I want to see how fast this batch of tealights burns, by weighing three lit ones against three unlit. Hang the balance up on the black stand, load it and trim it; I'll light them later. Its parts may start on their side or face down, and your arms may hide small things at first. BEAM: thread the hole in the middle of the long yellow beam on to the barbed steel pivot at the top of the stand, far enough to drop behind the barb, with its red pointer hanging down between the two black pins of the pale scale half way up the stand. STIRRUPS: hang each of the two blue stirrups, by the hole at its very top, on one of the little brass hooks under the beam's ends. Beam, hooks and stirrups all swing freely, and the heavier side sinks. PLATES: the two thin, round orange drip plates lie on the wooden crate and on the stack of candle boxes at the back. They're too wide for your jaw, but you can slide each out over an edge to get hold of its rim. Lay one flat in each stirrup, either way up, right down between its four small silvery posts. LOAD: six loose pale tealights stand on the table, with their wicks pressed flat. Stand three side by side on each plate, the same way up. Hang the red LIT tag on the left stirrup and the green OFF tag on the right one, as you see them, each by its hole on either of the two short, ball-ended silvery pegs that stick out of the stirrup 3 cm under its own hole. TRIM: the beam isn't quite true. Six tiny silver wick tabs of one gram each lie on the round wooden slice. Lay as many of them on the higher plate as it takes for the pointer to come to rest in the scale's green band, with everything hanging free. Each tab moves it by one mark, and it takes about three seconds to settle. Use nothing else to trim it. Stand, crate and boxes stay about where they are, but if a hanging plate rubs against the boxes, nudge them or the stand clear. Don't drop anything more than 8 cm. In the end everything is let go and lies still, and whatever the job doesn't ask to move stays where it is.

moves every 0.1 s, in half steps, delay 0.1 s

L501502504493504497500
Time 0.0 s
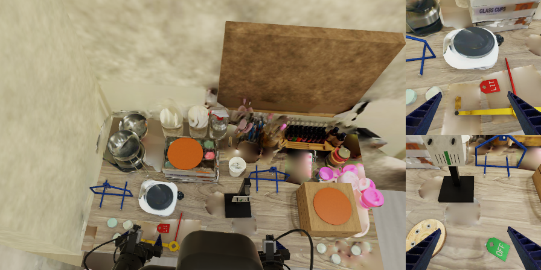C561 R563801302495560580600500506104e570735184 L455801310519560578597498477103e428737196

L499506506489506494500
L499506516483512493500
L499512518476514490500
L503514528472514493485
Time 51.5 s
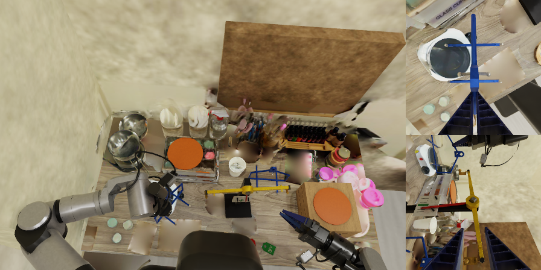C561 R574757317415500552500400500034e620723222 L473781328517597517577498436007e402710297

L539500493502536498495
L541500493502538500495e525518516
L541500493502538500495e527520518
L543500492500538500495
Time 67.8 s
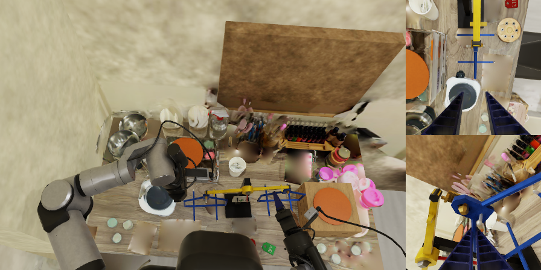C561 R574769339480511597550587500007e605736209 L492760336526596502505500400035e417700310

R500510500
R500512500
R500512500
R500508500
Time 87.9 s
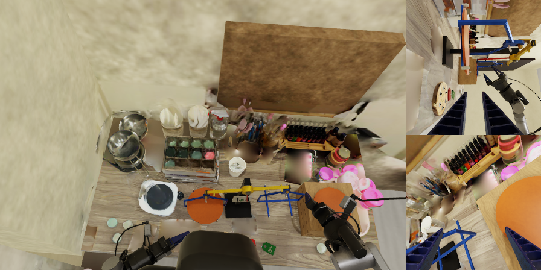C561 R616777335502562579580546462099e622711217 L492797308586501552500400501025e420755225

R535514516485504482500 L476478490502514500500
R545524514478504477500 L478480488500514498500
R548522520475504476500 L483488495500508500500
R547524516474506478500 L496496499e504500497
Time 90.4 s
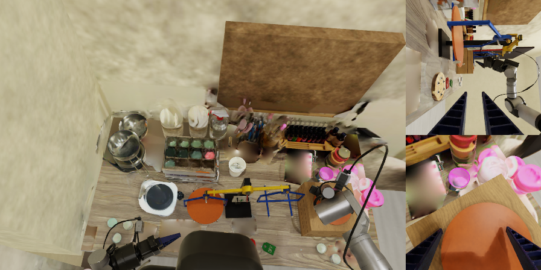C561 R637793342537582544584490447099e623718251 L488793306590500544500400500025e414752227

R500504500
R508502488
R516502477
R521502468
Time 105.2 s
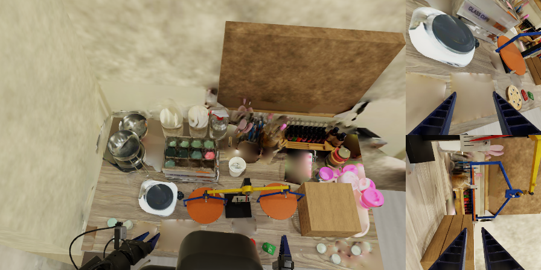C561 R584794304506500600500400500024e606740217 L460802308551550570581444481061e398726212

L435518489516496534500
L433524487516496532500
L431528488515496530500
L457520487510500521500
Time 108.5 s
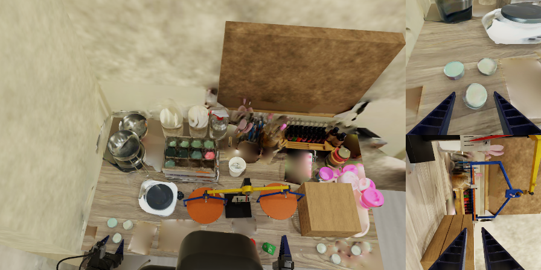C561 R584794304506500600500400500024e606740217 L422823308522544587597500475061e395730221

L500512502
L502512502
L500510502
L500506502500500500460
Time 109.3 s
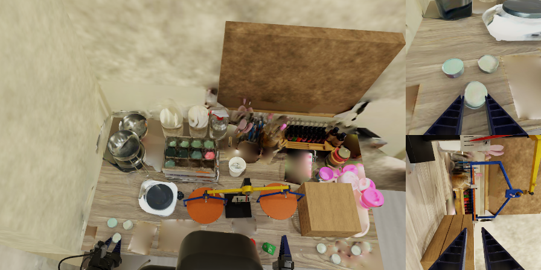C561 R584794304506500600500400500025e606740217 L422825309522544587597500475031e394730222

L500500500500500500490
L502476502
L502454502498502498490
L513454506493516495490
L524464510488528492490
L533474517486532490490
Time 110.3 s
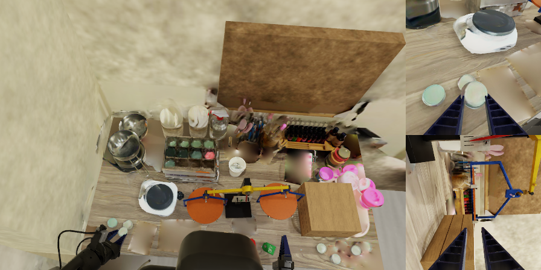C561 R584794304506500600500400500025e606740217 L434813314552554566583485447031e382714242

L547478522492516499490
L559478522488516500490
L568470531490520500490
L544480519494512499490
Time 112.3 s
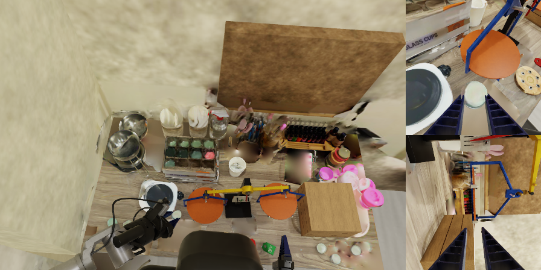C561 R584794304506500600500400500025e606740217 L487795325560561552572488432031e394737251

L551496503508494501490
L559504512511490506490
L576504507509488503490
L547502504506492501490
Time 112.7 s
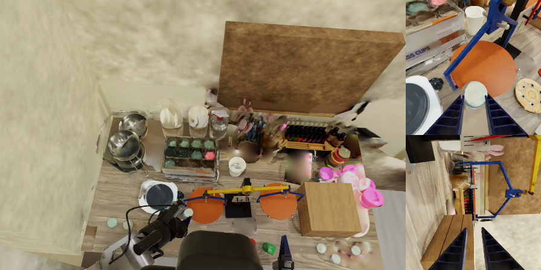C561 R584794304506500600500400500025e606740217 L499794327554559560576495436031e407750247

L544508511506494501490
L551514524513490504490
L549510514508492501490
L533514517508496497490
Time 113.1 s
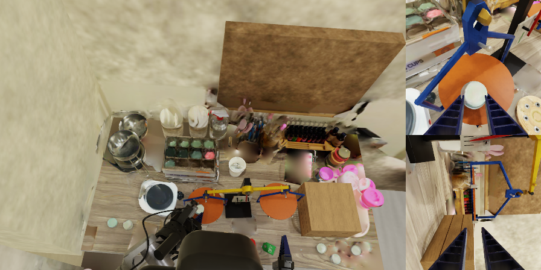C561 R584794304506500600500400500025e606740217 L508795330551555567580499440031e420759245

L525514528509498494490
L522514521507498495490
L518510519508500497490
L515510518505500495490
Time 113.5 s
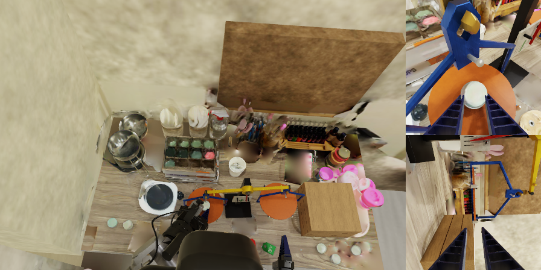C561 R584794304506500600500400500025e606740217 L513797335552548571581500441031e426761244

L511510516506500497490
L509506515506500497490
L506506513
L503508508
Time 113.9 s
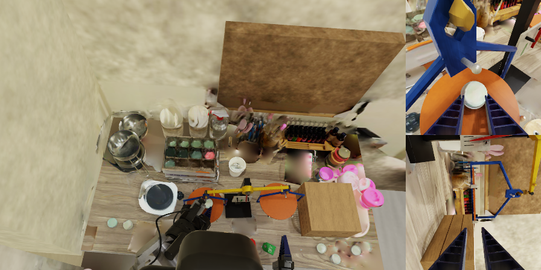C561 R584794304506500600500400500025e606740217 L515799337553545572580501441031e428762244

L503510504
L500514502
L500512502
L498506502500500498516
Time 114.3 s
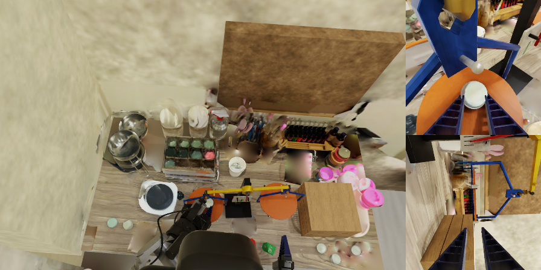C561 R584794304506500600500400500025e606740217 L515801338553545572580501440031e428762245

L498500502502500498516
L498500500500498500512
hold
hold
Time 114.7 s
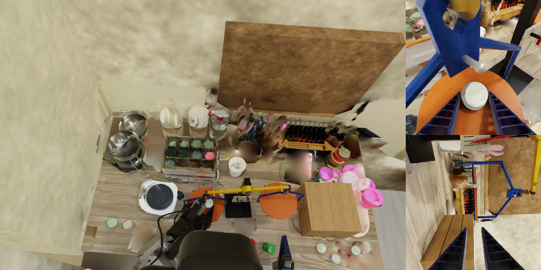C561 R584794304506500600500400500025e606740217 L515801338553544572581500441045e429762244

hold
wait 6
L489492486495500505500
L476486470489500508500
L470476456487502508500
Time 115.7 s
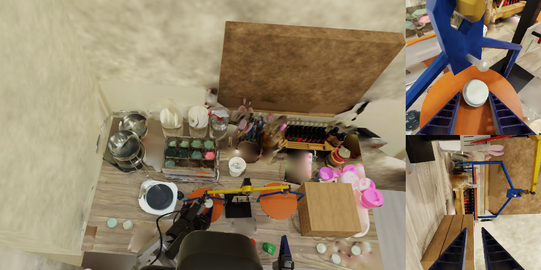C561 R584794304506500600500400500025e606740217 L512800335551549571581500442045e426761244

L465474451485502509500
L454474457490498504500
L445476465497496496500
L446486471497496496500
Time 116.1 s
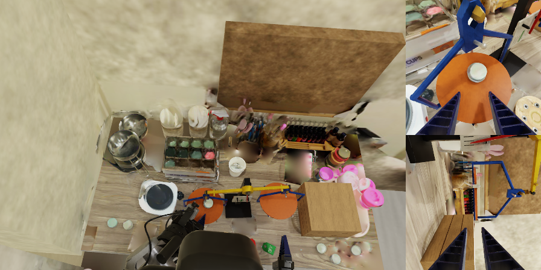C561 R584794304506500600500400500025e606740217 L503795327549555568582498442045e418757240

L444494479500494498507
L436500483502492498507
L428508482502490498500
L429514486500490500506
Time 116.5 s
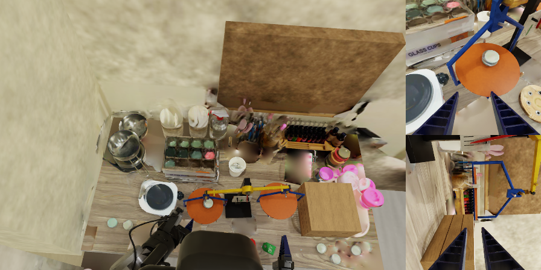C561 R584794304506500600500400500025e606740217 L490795323546553571585497447051e410751230

L429522490500488502506
L430522494500488502500e494472452
L429528490496486503506
L427526490496486503505
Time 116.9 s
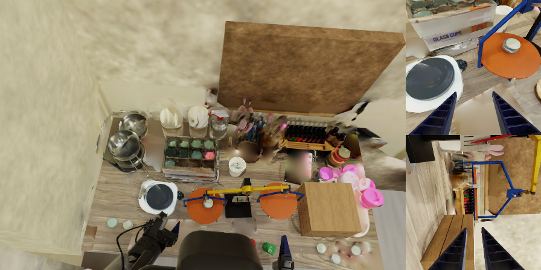C561 R584794304506500600500400500025e606740217 L476799321539554574589498455058e407744221

L429526488498486502500
L427528488499484504500
L429530488496482503500
L429528490496484503500
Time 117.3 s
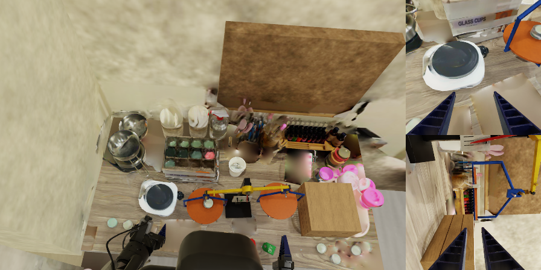C561 R584794304506500600500400500025e606740217 L462804319530556578594499465061e408740213

L429530490496482503500
L429532490498482502500
L431532490498482502500
L458522493498488502500
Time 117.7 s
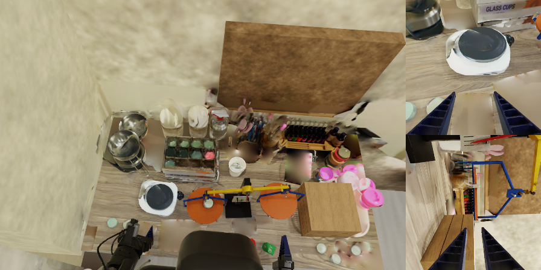C561 R584794304506500600500400500025e606740217 L448809318519557580597500477061e411738208

L465518498498490500500
L462518501500488500500
L457520497498488502500
L467516498498490500500
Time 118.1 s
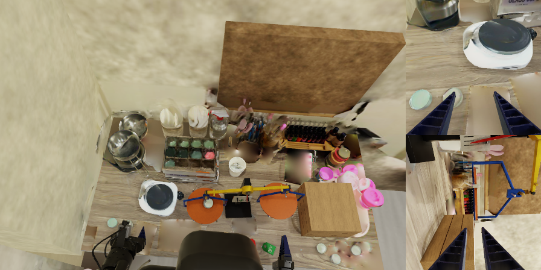C561 R584794304506500600500400500025e606740217 L440813318512558581599500485061e414739206

L473514499500492500500
L484510499
L486508498500496500500
L486506500
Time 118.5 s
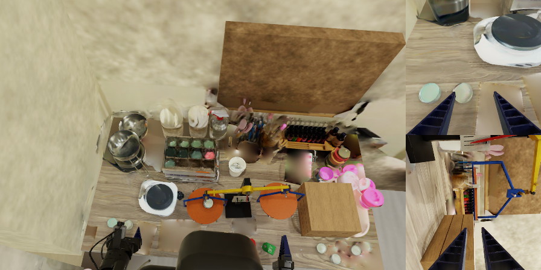C561 R584794304506500600500400500025e606740217 L436814318509557581599501489061e416739205

L486508498500496500500
L487508498
L488506500500496500500
L488506500
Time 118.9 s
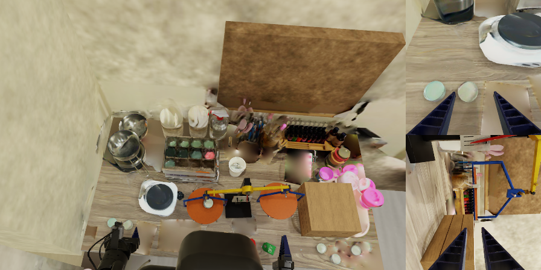C561 R584794304506500600500400500025e606740217 L434816318507557582600501491061e416740205

L492506499500496500500
L496504499
hold
hold
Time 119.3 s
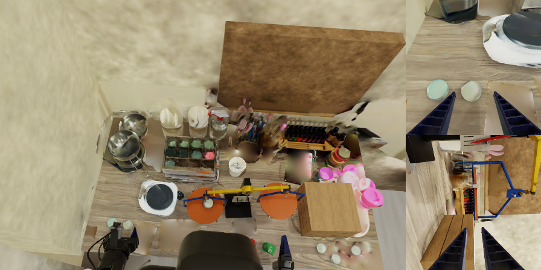C561 R584794304506500600500400500025e606740217 L433816318506557582600501493061e417740205

hold
L495514507
L492524514
L496518513
L500514510
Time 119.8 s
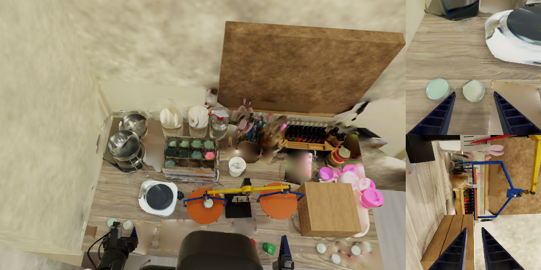C561 R584794304506500600500400500025e606740217 L432819319505558582600501493061e417742207

L500516512
L500516512
L502514510
L501508506
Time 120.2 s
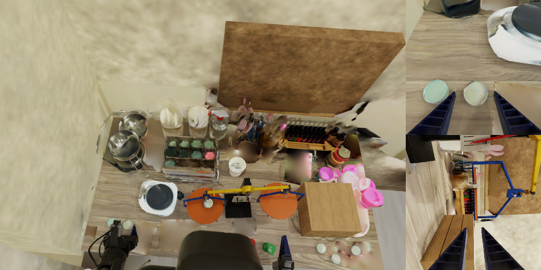C561 R584794304506500600500400500025e606740217 L431822321505557582600501493061e418744209

L503508504
L503510504
L503512504
L503510504
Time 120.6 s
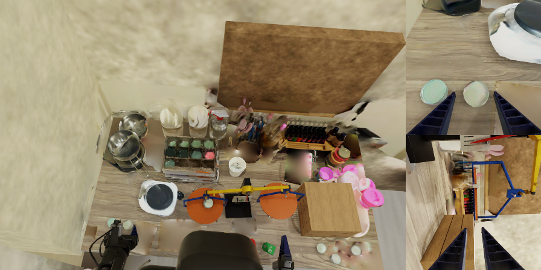C561 R584794304506500600500400500025e606740217 L431824321505557582600501493061e418745210

L503506504500502498460
L503500504500502498460
L502500502500500500472
L504500501500500500491
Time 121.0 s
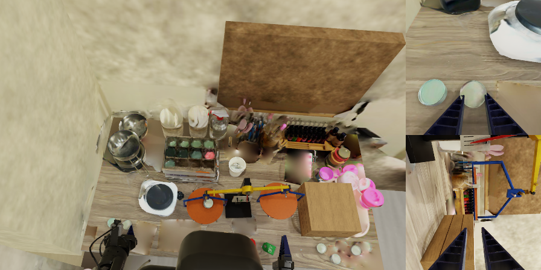C561 R584794304506500600500400500025e606740217 L431825322506557582600500493031e418746211

L502500502500500500491
L502500502500500500491
hold
L504478499
L504456499500502500490
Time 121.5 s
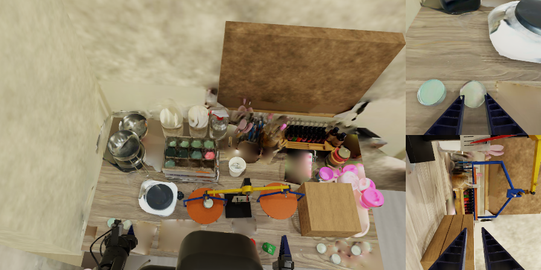C561 R584794304506500600500400500025e606740217 L431824322505558582600501493031e417744210

L538438497502514500490
L570432496502526502490
L581444496502528500490
L573458499502526500490
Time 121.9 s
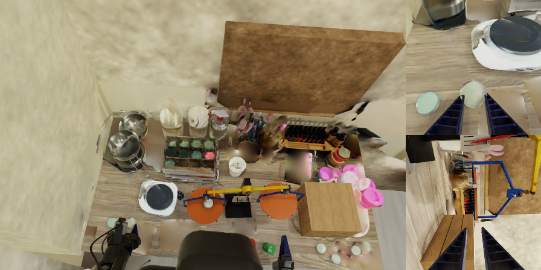C561 R584794304506500600500400500025e606740217 L441812321516557581598502480031e410739210

L571466500500526500490
L545476502500516498490
L547478502502516498490
L561476500500520500490
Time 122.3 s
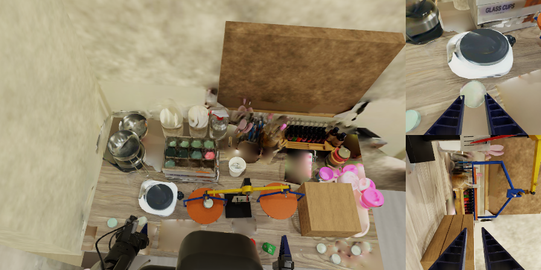C561 R584794304506500600500400500025e606740217 L452807321526557578594502467031e404737215

L573466501500526500490
L547476502502516500490
L547480500502516500490e490504522
L560478498500520500490
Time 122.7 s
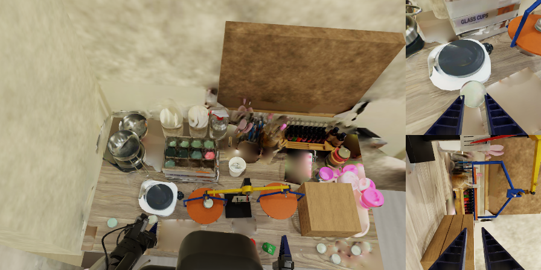C561 R584794304506500600500400500025e606740217 L463803320536557573589502454031e400737222

L573468501502524500490
L547478500502516500490
L547482500502516500490
L560482498500520502490
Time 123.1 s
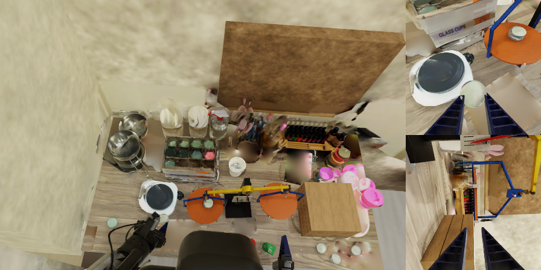C561 R584794304506500600500400500025e606740217 L473798320545557568582503443031e397738229

L575472501500524500490
L547480500500514500490
L547486500502514500490
L564490497500520500490
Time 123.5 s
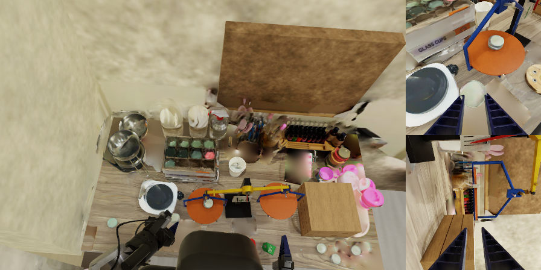C561 R584794304506500600500400500025e606740217 L485795320553558562575503434030e397741239

L577486499500524498490
L547492500500514500490
L544504498500512500490
L562516493498518498490
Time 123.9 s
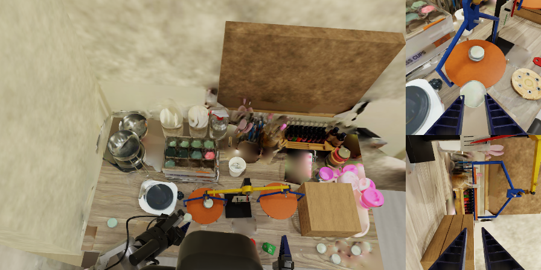C561 R584794304506500600500400500025e606740217 L496794320560557555566503425030e399744248

L562514495495518497490
L552514507498510498490
L545514514500506500490e535526528
L532512511
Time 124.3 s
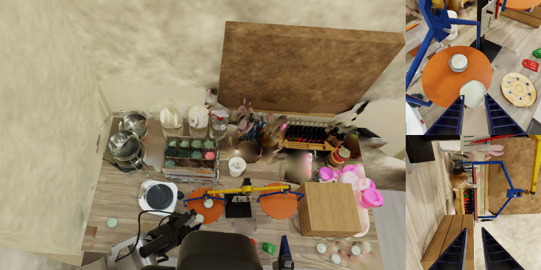C561 R584794304506500600500400500025e606740217 L508797321566557549559501419030e404748255

L522510512
L520510513
L519508513
L516508509
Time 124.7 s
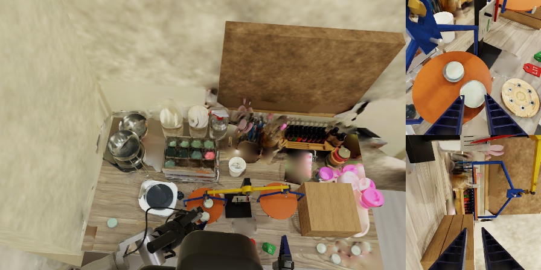C561 R584794304506500600500400500025e606740217 L512798323566557549559501419030e409751258

L514506508
L509504505
L507506503
L507508503
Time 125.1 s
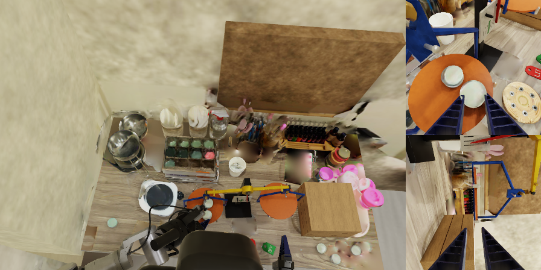C561 R584794304506500600500400500025e606740217 L514799325566558549559500419030e411753260

L507510503
L507508505
L504506501500502500517
L502500500500502500517
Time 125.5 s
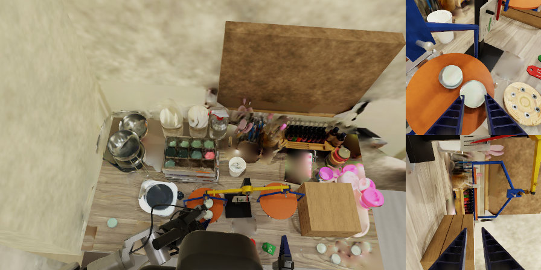C561 R584794304506500600500400500025e606740217 L515801325566558548559500419033e412753260

L502500500500502500512
hold
hold
hold
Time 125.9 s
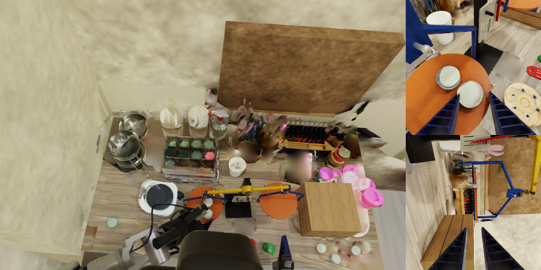C561 R584794304506500600500400500025e606740217 L515801325566557548559500419045e412753261

hold
hold
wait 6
L484492489
L470482477
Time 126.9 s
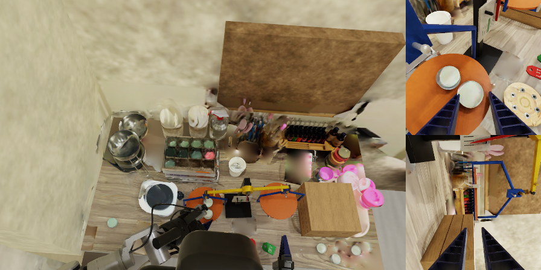C561 R584794304506500600500400500025e606740217 L514801325566558548558501418045e410752260

L454476469498496500500
L448474470
L436484485496486501500
L431490498492476501500
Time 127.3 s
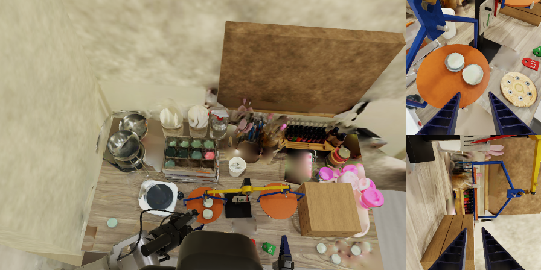C561 R584794304506500600500400500025e606740217 L503797320564559550562500421045e403747254

L445496501492480501500
L445504501494480501506
L434510503494476503506
L435514501492478503500
